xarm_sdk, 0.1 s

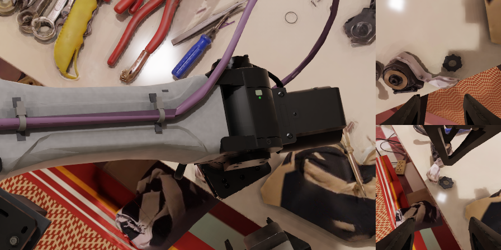R 164 -126 72, 44 70 -56, 87 -49 7, 51. L 226 -36 73, -2 2 -100, -47 -88 -1, 39. Camera 131 -56 784, 15 10 -98, 54 -84 0
right.set_servo_cartesian([163.8, -126.5, 72.3, 172.9, -55.5, 66.7])
right.set_gripper_position(480)
left.set_servo_cartesian([226.4, -36.0, 73.5, -179.6, 1.8, -27.8])
left.set_gripper_position(367)

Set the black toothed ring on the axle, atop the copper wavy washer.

right.set_servo_cartesian([155.6, -122.2, 70.1, 179.3, -55.7, 61.4])
right.set_gripper_position(490)
left.set_servo_cartesian([225.0, -51.5, 71.6, -180.2, 0.6, -40.7])
left.set_gripper_position(373)
